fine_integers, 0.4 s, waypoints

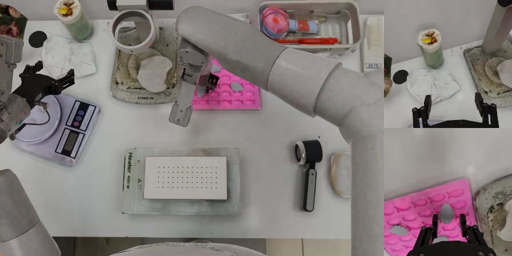R 464 1 39, 0 0 -100, 28 96 0, 35. L 458 329 156, 78 -20 -59, -26 -97 -1, 71. Camera 146 -9 878, 24 4 -97, 0 -100 -4
46397,98,3852,4481,31057,30,3467,45790,32937,15594,26862,-3600,13617,7060

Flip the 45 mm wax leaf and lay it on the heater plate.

46256,-167,2486,4509,31077,-38,3424,45790,32936,15594,26862,-3600,13617,7060
